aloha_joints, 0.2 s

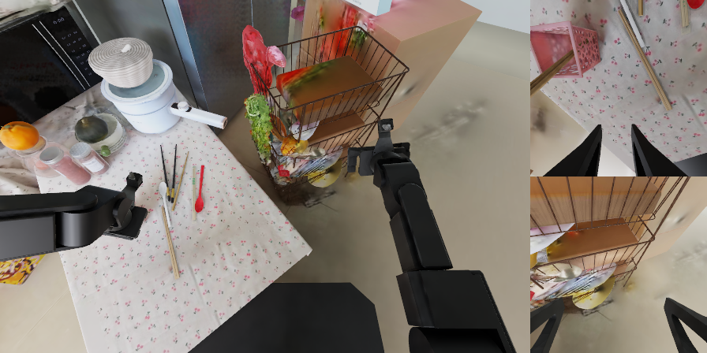R joints -6 8 0 -85 0 1 35, 606 -261 209, 83 -7 -56, 1 -99 14, 99. L joints 49 -59 -102 107 76 52 -48, 397 357 179, 4 22 -97, -14 -96 -22, 29. Torso joints 180. Base. Camera 218 27 733, 50 0 -86, 0 -100 0
[0.847, -1.023, -1.777, 1.868, 1.331, 0.908, -0.830, 0.29, -0.102, 0.134, 0.008, -1.486, 0.006, 0.013, 0.612, 0.99, 0.180, 0.000, 0.000, 0.000]

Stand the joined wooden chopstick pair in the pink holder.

[0.707, -0.990, -1.697, 1.908, 1.367, 1.051, -0.641, 0.30, -0.102, 0.134, 0.008, -1.486, 0.006, 0.013, 0.612, 0.99, 0.180, 0.000, 0.000, 0.001]
